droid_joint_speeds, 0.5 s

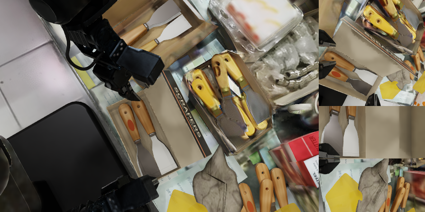R joints 43 -22 26 -130 -30 30 -46, 206 -136 54, 64 -6 -77, -10 -100 -1, 2. L joints -33 47 -62 -127 65 67 13, 291 55 122, 16 -46 -88, -89 -45 8, 28. Camera 239 -122 951, 9 14 -99, 85 -52 0

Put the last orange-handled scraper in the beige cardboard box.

[0.00, 0.00, 0.00, 0.00, 0.00, 0.00, 0.00, 1.00, 0.56, 0.04, 0.52, 0.14, 0.60, -0.41, 1.13, 0.75]
